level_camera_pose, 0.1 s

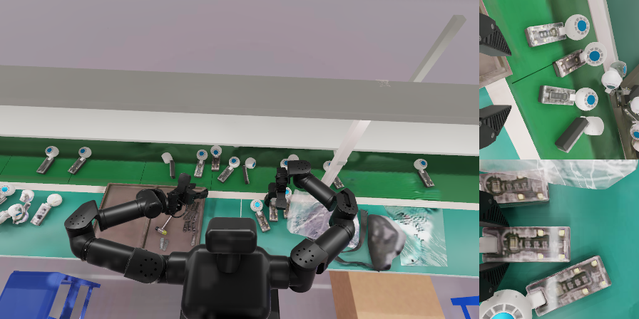R 206 1306 586, 1 100 -6, -100 1 5, 43. L -176 1225 633, 32 71 62, 90 -2 -44, 63. Camera 1342, 2 83 55, 100 -2 0
R551826396501600494400501505043 L456806408532571562590498456063

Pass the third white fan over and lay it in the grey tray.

R549818397500600495400500508027 L461803392544566561583497444064
